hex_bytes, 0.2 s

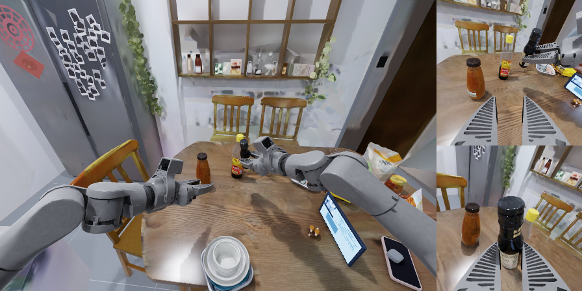R 118 453 602, -37 49 79, 78 -30 55, 44. L -52 464 456, 51 53 68, 85 -17 -50, 54. Base. Camera 671, 0 54 84, 100 0 0

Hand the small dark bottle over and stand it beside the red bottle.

800800800800800800FFF9F38E590E7CE860825896800800800
